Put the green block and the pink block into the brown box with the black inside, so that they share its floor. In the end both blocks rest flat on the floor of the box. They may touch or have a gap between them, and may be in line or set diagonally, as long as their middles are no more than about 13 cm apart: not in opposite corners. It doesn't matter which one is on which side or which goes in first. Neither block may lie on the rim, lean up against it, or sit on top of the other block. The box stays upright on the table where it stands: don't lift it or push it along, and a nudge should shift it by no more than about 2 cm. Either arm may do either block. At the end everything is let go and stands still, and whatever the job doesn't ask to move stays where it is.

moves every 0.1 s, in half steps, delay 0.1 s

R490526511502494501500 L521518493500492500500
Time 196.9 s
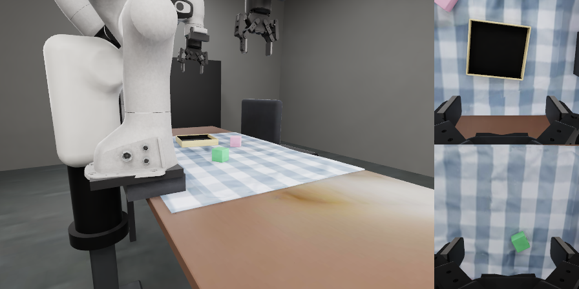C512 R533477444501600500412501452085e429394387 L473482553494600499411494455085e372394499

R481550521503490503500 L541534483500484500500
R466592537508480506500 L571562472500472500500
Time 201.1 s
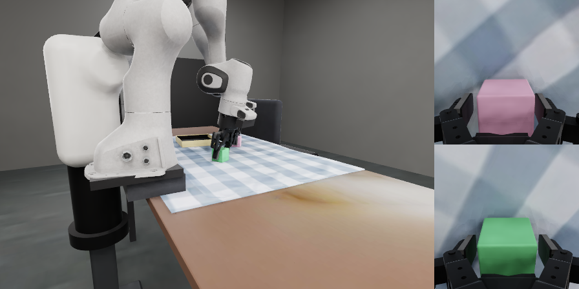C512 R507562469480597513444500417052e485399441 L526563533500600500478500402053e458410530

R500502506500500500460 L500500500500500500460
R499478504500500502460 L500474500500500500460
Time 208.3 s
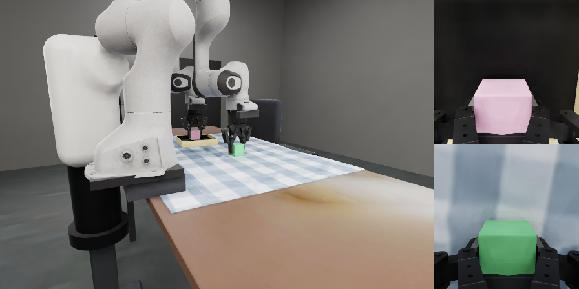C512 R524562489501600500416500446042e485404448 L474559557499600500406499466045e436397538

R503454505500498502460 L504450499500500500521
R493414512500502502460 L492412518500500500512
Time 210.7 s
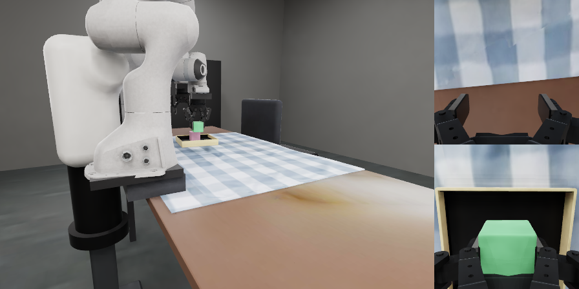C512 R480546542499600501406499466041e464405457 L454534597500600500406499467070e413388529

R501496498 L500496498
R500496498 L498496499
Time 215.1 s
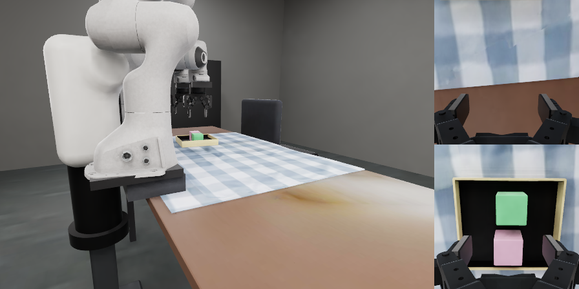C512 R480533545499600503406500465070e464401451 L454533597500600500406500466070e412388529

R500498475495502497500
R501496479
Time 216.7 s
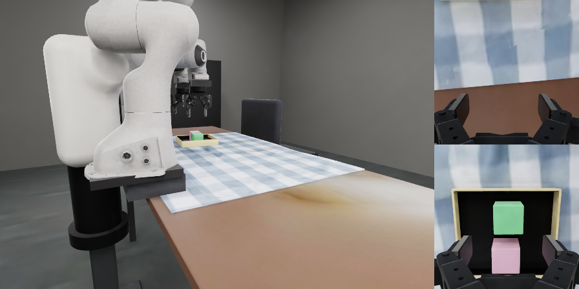C512 R480533541500600500406500466070e463399449 L454533597500600500406500466070e412388529

hold
hold
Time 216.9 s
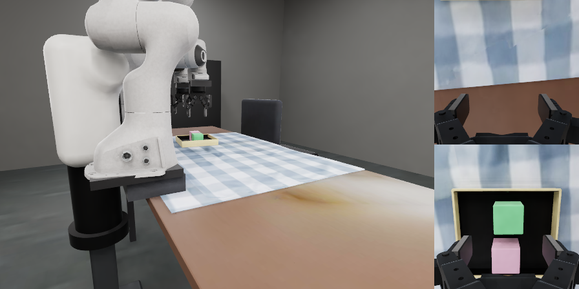C512 R480533541500600500406500466070e463399449 L454533597500600500406500466070e412388529

hold
hold
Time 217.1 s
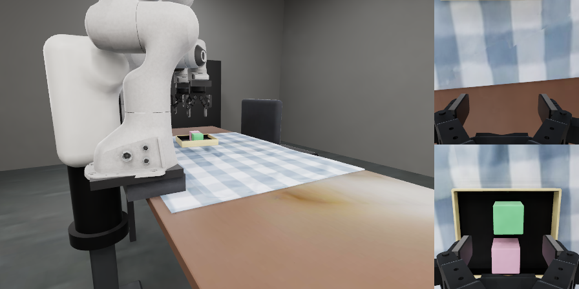C512 R480533541500600500406500466070e463399449 L454533597500600500406500466070e412388529

done
